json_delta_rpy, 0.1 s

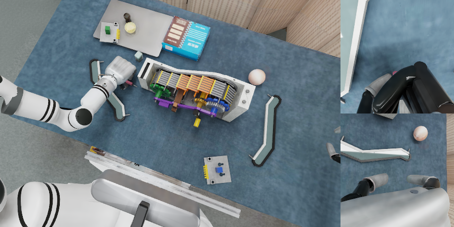R 349 -408 218, 43 40 -81, 88 -1 47, 31, tips 3 97 124, -7 125 146, -14 81 85, -30 80 74, -46 82 66. L 388 259 10, -3 -17 -99, 99 -15 0, 19, tips 7 98 119, 27 116 143, 22 86 74, 40 82 70, 57 84 62. Camera 138 -5 751, 24 8 -97, 33 -94 1

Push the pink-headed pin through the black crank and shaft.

{"right": {"grip": 0.34}, "left": {"position": {"x": -0.2, "y": -0.1, "z": -1.3}, "grip": 0.12}}
